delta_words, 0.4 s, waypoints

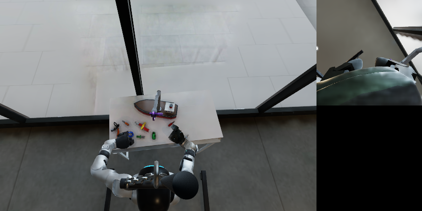R 130 910 257, 8 -99 6, -61 0 80, 23, tips -29 70 131, -24 95 129, -57 44 58. L -209 1081 255, -2 88 48, 99 10 -13, 38, tips 25 55 122, 25 98 127, 50 34 46. Camera 1100, 1 91 42, 100 -1 0

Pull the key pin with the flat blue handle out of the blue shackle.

R right 0 open 6t500500500i500499500 L right 2 down 7 tipaway 0 close 23t498509498i498491498
